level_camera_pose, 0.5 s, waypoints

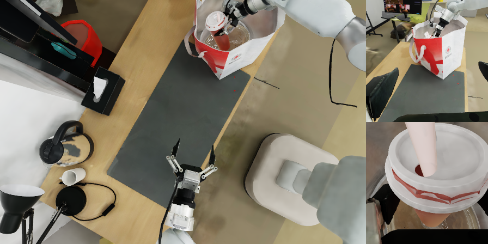R 147 903 465, -57 82 -5, 19 19 96, 75. L 38 637 -24, 23 31 92, 97 -2 -23, 97. Camera 1063, 0 100 5, 100 0 0
R537726366443582495519519596075 L509659244523531592597498477097

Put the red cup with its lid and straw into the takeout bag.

R536725365443582495518519596094 L509659244522531592597498477098
